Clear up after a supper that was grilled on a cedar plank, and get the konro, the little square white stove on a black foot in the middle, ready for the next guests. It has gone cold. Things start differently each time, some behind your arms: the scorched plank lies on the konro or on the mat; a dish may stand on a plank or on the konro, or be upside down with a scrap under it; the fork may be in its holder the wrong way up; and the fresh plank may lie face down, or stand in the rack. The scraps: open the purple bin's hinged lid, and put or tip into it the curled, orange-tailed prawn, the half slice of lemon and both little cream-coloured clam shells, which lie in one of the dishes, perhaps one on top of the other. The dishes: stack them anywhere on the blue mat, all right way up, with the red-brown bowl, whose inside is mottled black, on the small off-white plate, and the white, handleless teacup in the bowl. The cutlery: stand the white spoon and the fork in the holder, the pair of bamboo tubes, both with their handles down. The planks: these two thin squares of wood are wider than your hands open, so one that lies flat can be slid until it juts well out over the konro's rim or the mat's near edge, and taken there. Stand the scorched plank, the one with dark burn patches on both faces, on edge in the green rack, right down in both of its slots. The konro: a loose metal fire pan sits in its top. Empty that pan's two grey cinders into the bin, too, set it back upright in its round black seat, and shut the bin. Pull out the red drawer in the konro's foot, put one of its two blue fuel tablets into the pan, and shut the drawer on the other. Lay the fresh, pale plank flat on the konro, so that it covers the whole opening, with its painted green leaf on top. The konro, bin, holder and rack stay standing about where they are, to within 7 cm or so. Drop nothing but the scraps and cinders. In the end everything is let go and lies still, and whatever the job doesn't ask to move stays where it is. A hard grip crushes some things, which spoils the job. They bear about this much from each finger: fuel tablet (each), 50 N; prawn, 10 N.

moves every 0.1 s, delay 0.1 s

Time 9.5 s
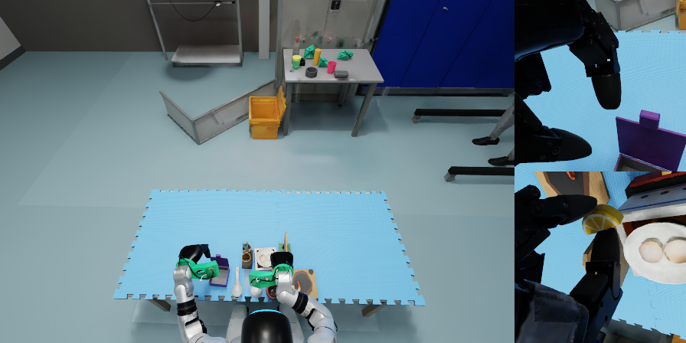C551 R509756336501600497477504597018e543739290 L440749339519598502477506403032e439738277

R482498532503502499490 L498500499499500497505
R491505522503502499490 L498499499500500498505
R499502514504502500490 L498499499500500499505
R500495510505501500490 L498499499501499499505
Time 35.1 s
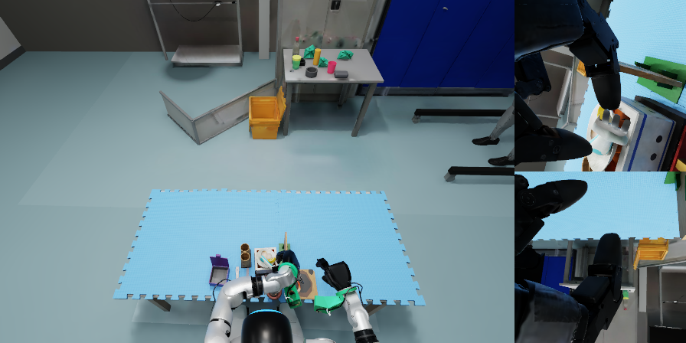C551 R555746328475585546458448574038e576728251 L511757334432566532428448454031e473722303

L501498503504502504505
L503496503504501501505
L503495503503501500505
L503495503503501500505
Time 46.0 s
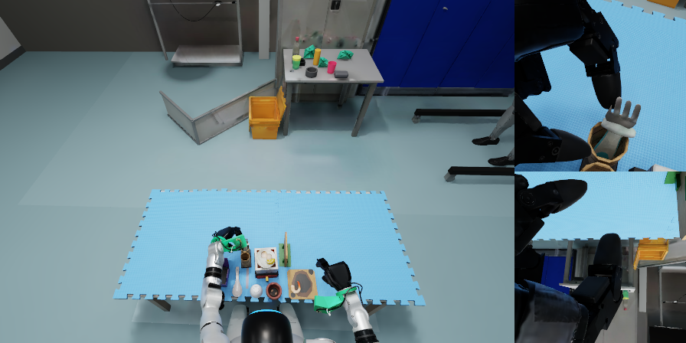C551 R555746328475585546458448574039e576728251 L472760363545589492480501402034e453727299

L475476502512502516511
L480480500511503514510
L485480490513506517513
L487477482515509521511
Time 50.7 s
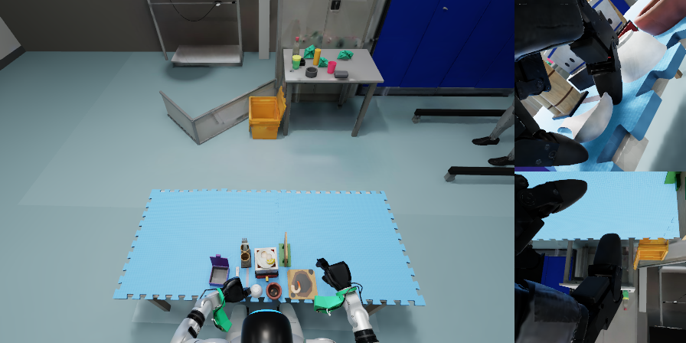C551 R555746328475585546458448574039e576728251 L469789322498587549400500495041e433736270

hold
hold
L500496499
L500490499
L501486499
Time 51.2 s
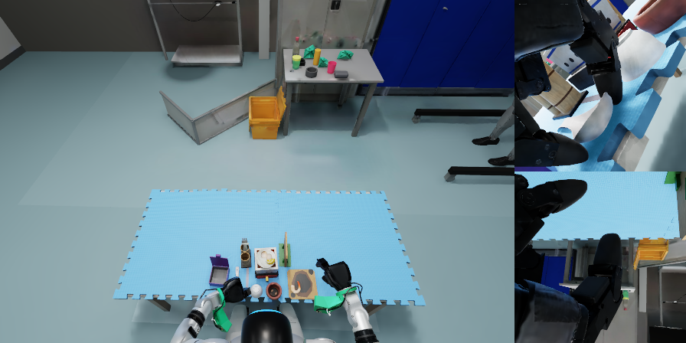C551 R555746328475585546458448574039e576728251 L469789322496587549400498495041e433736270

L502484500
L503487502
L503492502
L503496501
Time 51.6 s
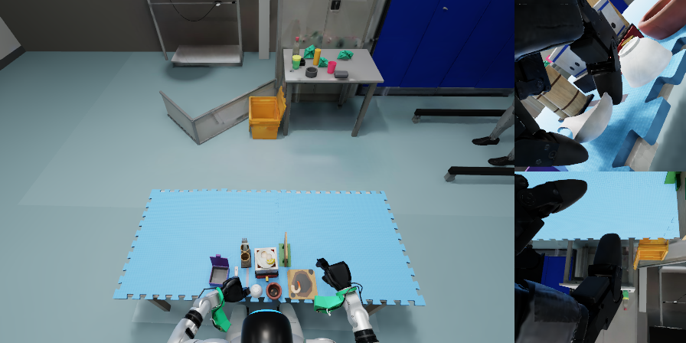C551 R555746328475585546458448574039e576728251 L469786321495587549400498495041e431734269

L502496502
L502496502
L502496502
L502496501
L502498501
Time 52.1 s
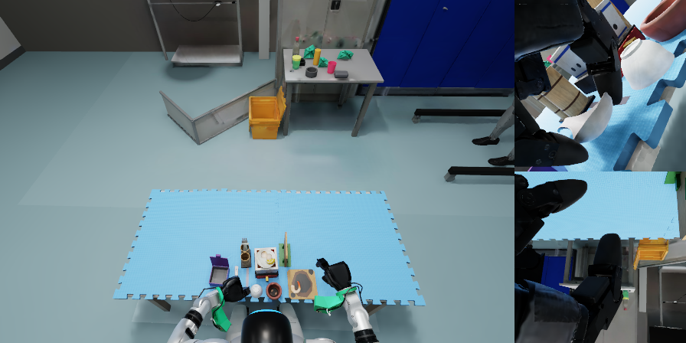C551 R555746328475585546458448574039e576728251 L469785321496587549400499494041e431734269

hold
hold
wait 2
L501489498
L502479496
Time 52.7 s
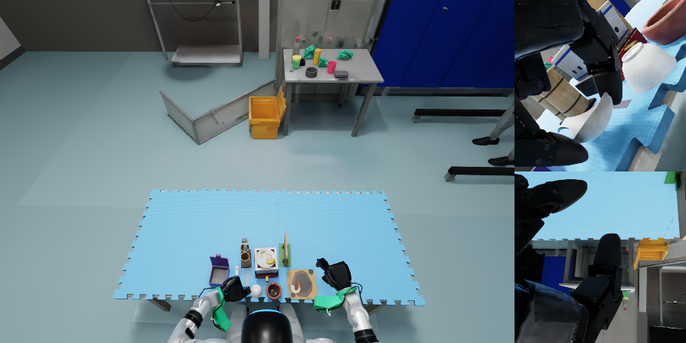C551 R555746328475585546458448574039e576728251 L469784321496587549400499494041e430733269

L506469494
L509465493
L509468493497497494490
L508473495493494488490
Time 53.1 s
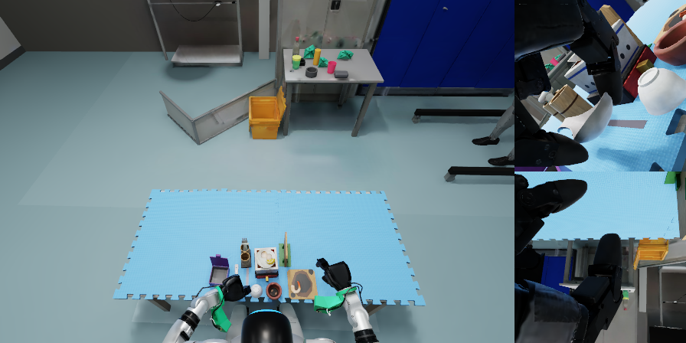C551 R555746328475585546458448574039e576728251 L471773319497588548400500493040e428730267

L506473497488488480490
L505471499485484474490
L505469502484482470490
L504469505484481469490
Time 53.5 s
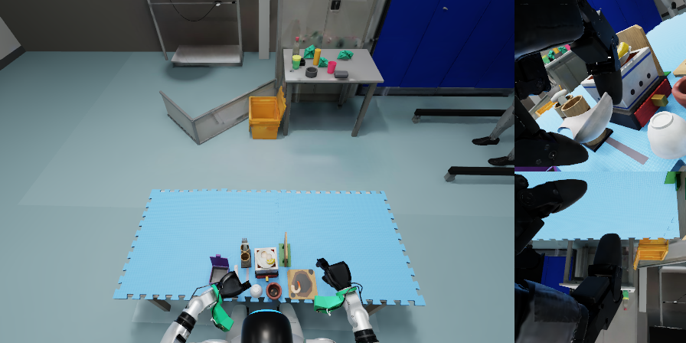C551 R555746328475585546458448574039e576728251 L473764318515593534407525474040e426729265

L502472508485480468490
L501474510485479468490
L500476513486479468490
L500476514486478468490
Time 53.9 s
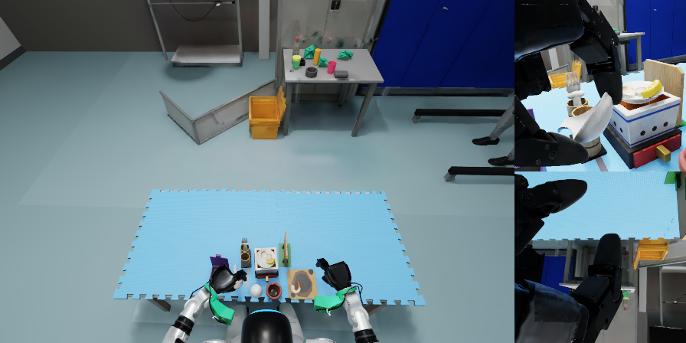C551 R555746328475585546458448574039e576728251 L474755322543587525432550446040e427731262

L499478516487478468490
L499479517487478469490
L499480519488477470490
L499481520488477470490e520521496
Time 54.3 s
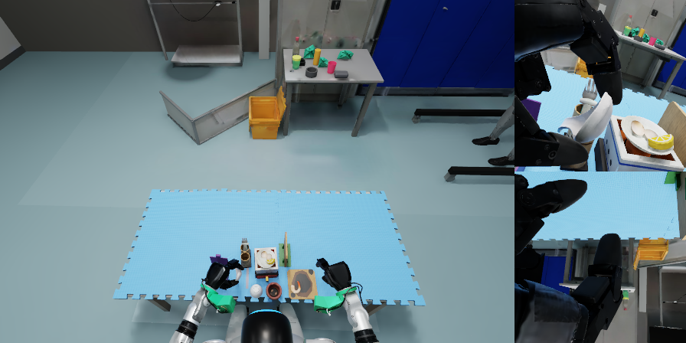C551 R555746328475585546458448574039e576728251 L475748328567569528473558423040e432737260

L499482522488475472490
L499484523488475473490
L500486525487475476490
L501487526486475477490
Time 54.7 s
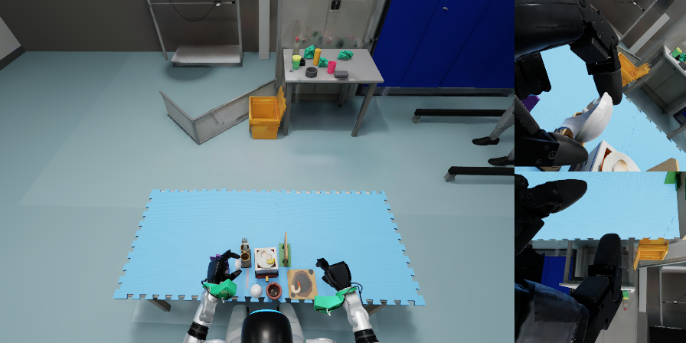C551 R555746328475585546458448574039e576728251 L475742337577547543519547414040e441744262

L502491527484474479490
L503494527481474481490
L504502524479478484490
L504508521478481487490
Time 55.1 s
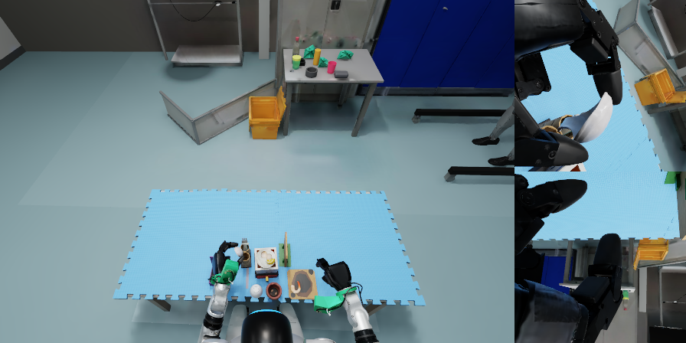C551 R555746328475585546458448574039e576728251 L476738348572538559556519419040e453748272

L503514512482487492490
L503516506486493496490
L503510501493498499490
L505502501
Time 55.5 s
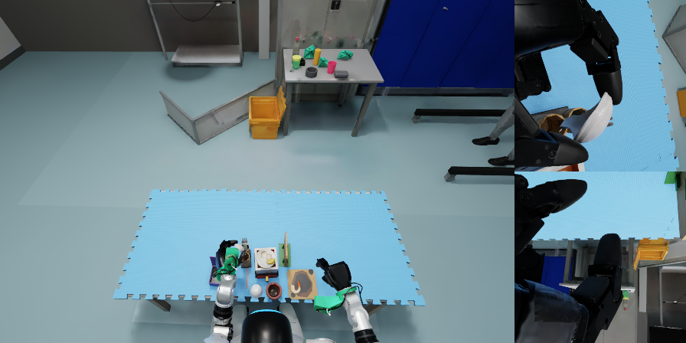C551 R555746328475585546458448574039e576728251 L476743351567543561567499426040e461747279

L506498500
L507497500
L507496500
L507496500
L506496500
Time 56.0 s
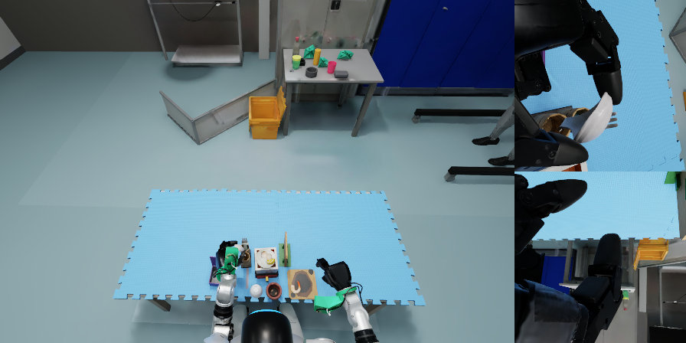C551 R555746328475585546458448574039e576728251 L476743351567543560567498426040e462747279

L504497500
L501498500
hold
hold
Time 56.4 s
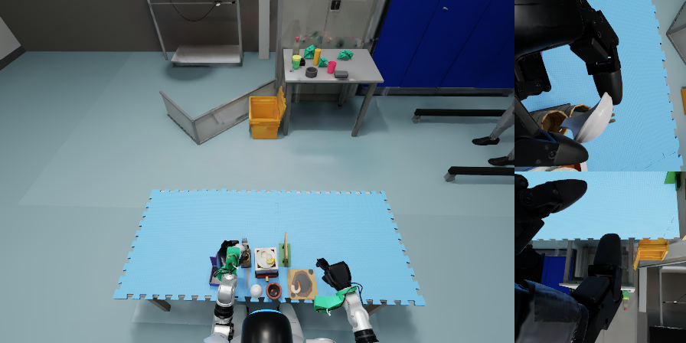C551 R555746328475585546458448574039e576728251 L477743351568543560566499425040e462747279

hold
L498506499
L497514499
L497521499
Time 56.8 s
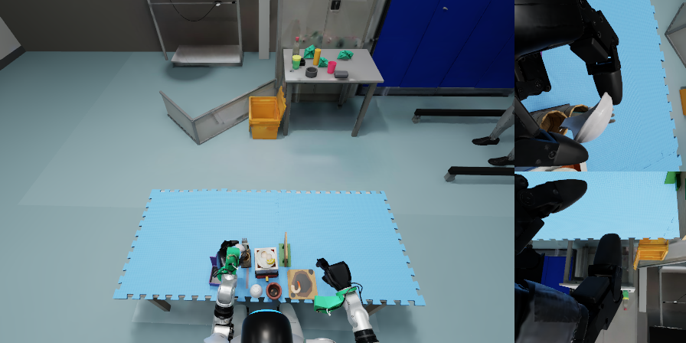C551 R555746328475585546458448574039e576728251 L477744351568542560566500425040e461748278

L498525500
L499523501
L500522501
L500521500
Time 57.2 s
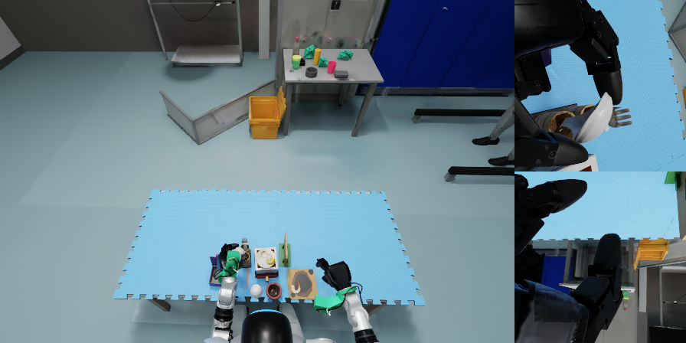C551 R555746328475585546458448574039e576728251 L476752351568542560566500425040e461749274

L499521500
L499519500
L500517500
L500515500
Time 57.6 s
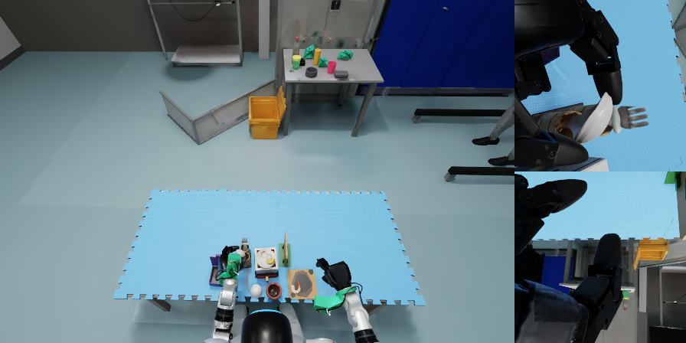C551 R555746328475585546458448574039e576728251 L476758351568542560566500425040e461749272

L500514499
L499510499
L499506499
L499503499
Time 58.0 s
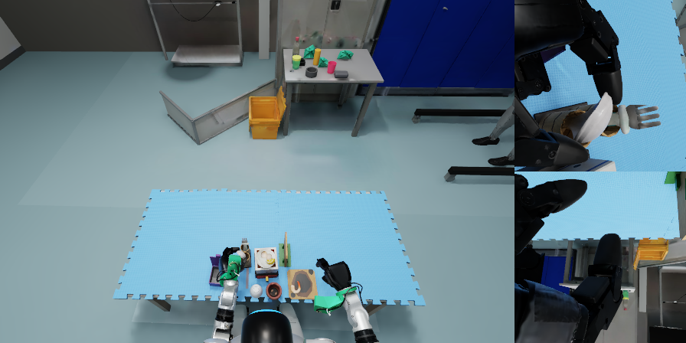C551 R555746328475585546458448574039e576728251 L476760351568542560566500425040e461750271

L499503499
L499503499
L500502499
L500502499
hold
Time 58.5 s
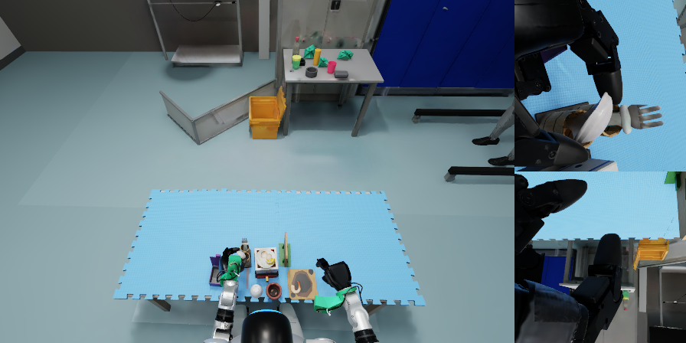C551 R555746328475585546458448574039e576728251 L476761351568542560566500425040e461750271

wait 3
L500500500500500500526
L500500500500500500526
L500500500500500500522
L500500500500500500514
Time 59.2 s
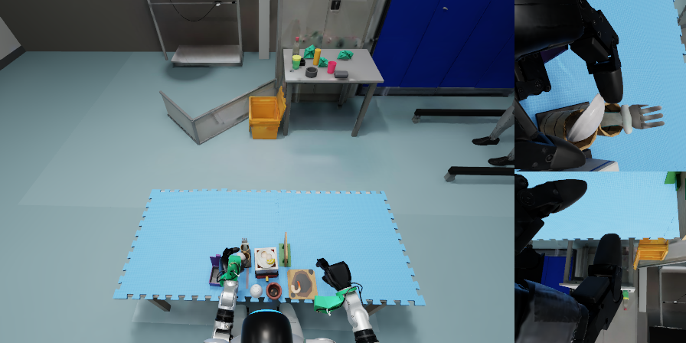C551 R555746328475585546458448574039e576728251 L476761351568542560566500425050e461750271

L500500500500500500510
L500500500500500500508
L500500500500500500507
L500500500500500500507
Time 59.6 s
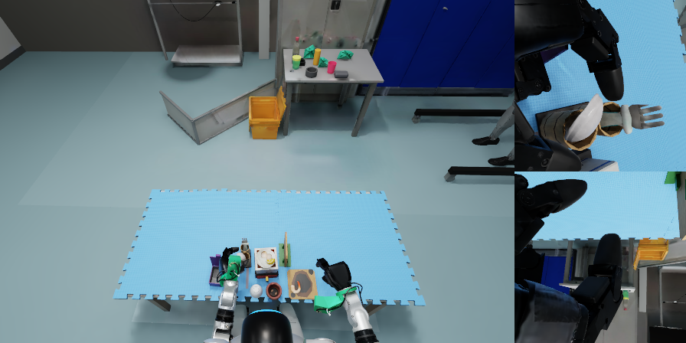C551 R555746328475585546458448574039e576728251 L476761351568542560566500425054e461750271

L500500500500500500506
L493496493500500500506
L486491487500500500505
L481486483500500500505
L480484483500500499505
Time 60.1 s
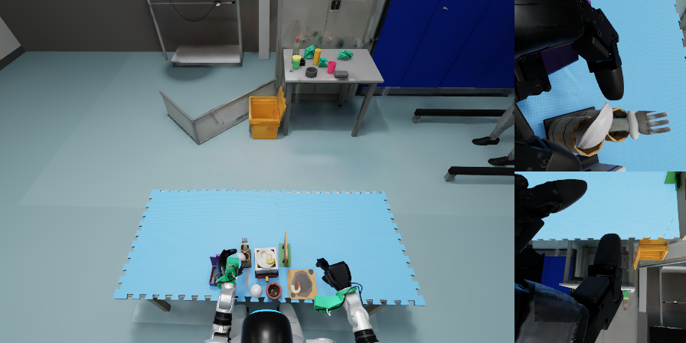C551 R555746328475585546458448574039e576728251 L472760347567544560566500425055e458750268

L487485485503503505507
L492485488506506511507
L503486486510511521513
L509486482513515527512
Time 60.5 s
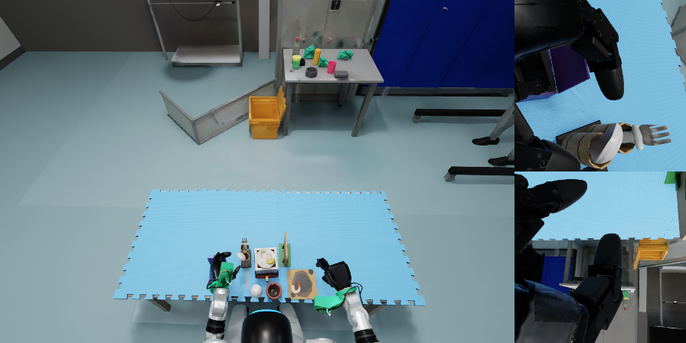C551 R555746328475585546458448574039e576728251 L469755342565549557560512421058e452749263

L516489482515518531516
L519491483516519531514
L520495487516520532516
L520498488515520532514
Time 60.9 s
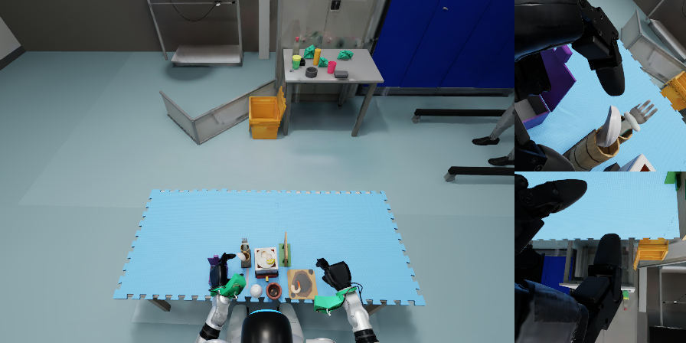C551 R555746328475585546458448574039e576728251 L475753336557563552529544415068e443745261

L519500492514520533516
L519502495514520532513
L518504498513520533515
L517507499512519534513
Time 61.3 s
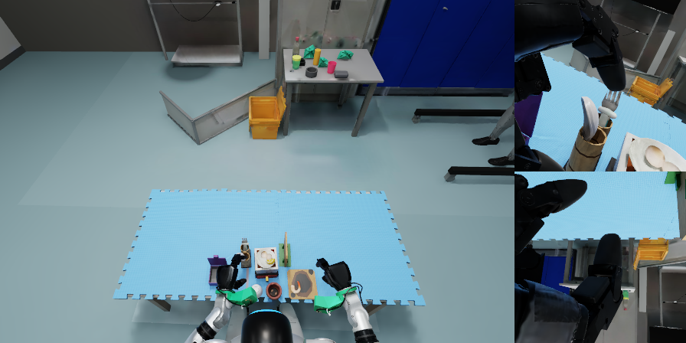C551 R555746328475585546458448574039e576728251 L483754333543575550484561423079e437741265

L517507502511518534516
L516508503511518535513
L516509506510517535515
L516509508510517535512
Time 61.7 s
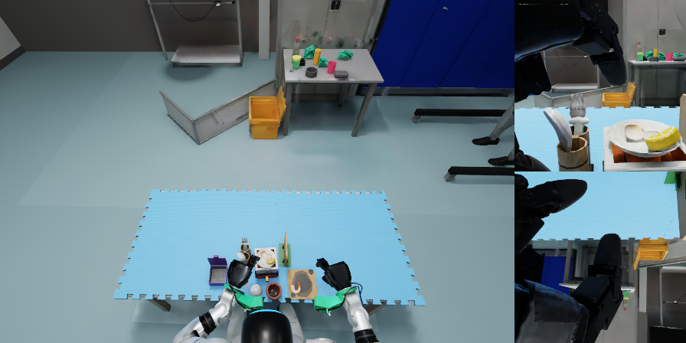C551 R555746328475585546458448574039e576728251 L490756333524582552441555441090e436737275

L516509510510516535512
L517509511510515536510
L517508514511513535508
L517508516511512535506
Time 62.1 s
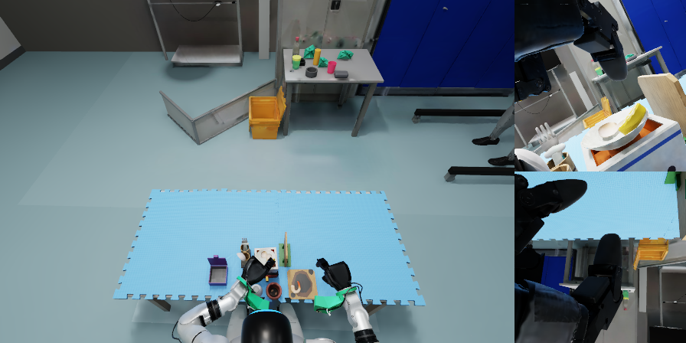C551 R555746328475585546458448574039e576728251 L499759335502581559411528464097e440733286

L511508517510509530505
L507508518509507525505
L501507517506503516505
L498505517504500508500
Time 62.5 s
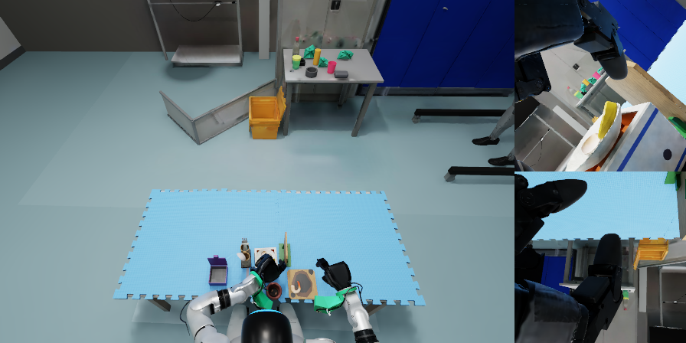C551 R555746328475585546458448574039e576728251 L504763339486572568402501480098e446730294

L495500514503497503500
L496494512503497500500
L497491510503497499500
L498491510502497498500
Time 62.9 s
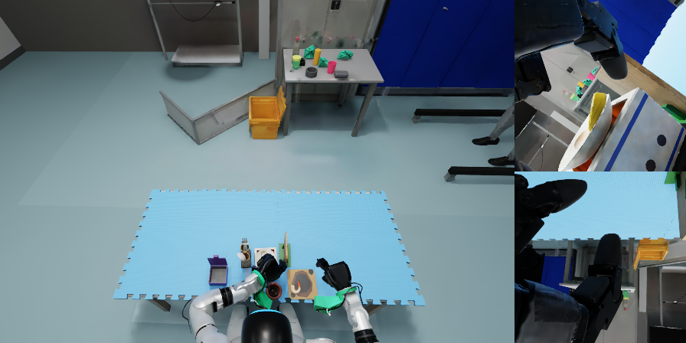C551 R555746328475585546458448574039e576728251 L503765340484572568402497480098e447730295

L498491510502497498500
L498491510502497498500
L498492507502498498500
L499495505
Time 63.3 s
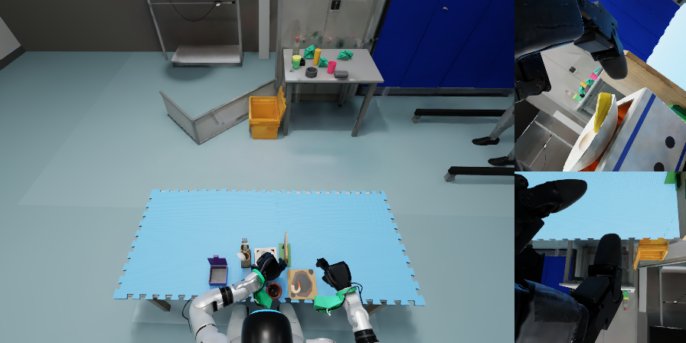C551 R555746328475585546458448574039e576728251 L503764342483571569402498479099e447730295

L499497503
L500499501
hold
hold
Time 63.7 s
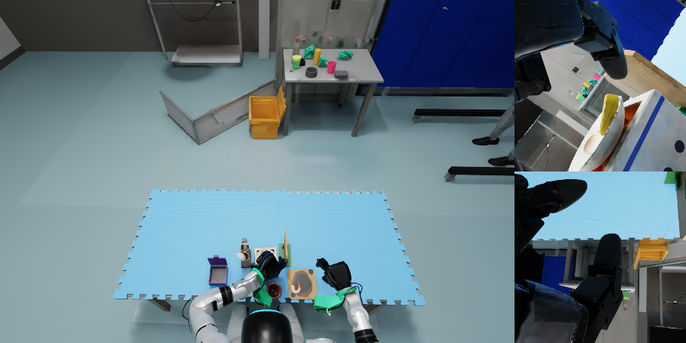C551 R555746328475585546458448574039e576728251 L503763342483570569402499478099e448730295

hold
L499504504
L498508508
L497511511
L497512511
L497510510
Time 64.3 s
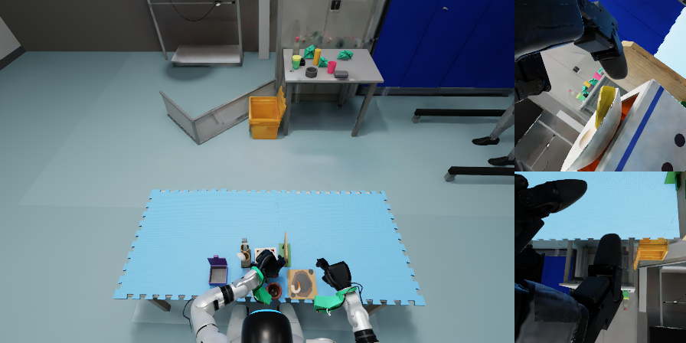C551 R555746328475585546458448574039e576728251 L502766345484570569402499478099e449730295

L497509508
L498505505
L499503502
L500501500500500500460
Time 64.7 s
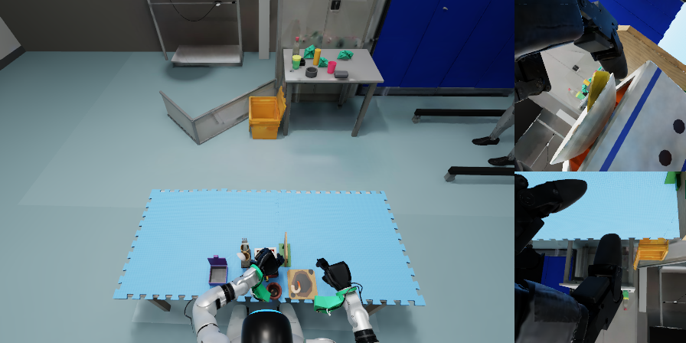C551 R555746328475585546458448574039e576728251 L501768348483570569403499478099e450731296

L500500500500500500460
L501500500500500500460
L499503499499500501460
L499503499499500501460
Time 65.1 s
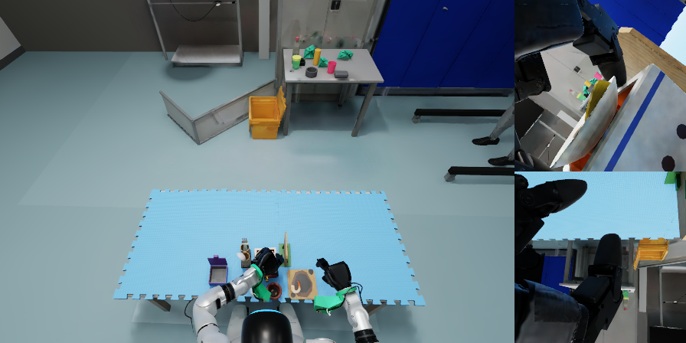C551 R555746328475585546458448574039e576728251 L502767348484570570402500478085e450731296

L499502499499500501460
L499502499
L499502499
L499498499
L499493499
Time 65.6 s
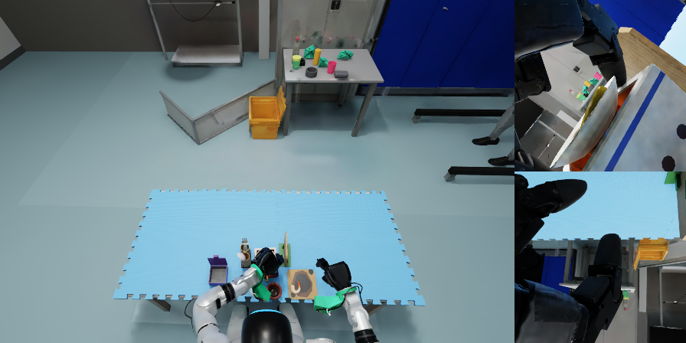C551 R555746328475585546458448574039e576728251 L502767348484570570402499478085e450730296

L500490499
L500488499
L502490501
L503491502
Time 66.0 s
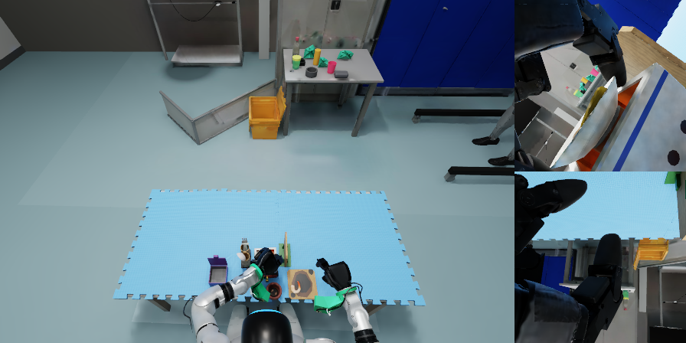C551 R555746328475585546458448574039e576728251 L500766347481571568403496477085e449729296

L504491503502500497490
L504492503502500497490
L504492502502501498490
L504492502502501498490
L503494502
